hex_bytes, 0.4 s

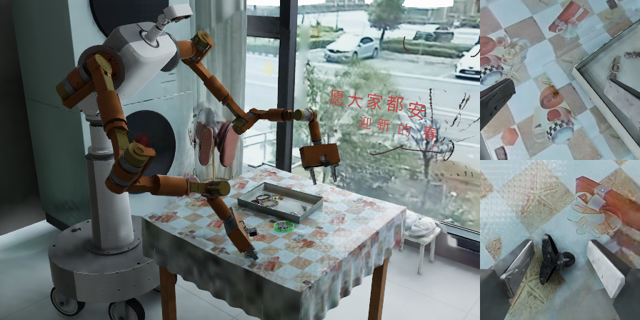R 44 865 1462, 53 85 9, 16 0 -99, 47. L 352 786 1903, 17 85 -50, -95 0 -32, 84. Camera 881, 0 34 94, 100 0 0

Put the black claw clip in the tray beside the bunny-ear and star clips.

80B8158017ED80C7EA8C7800800800800800800004
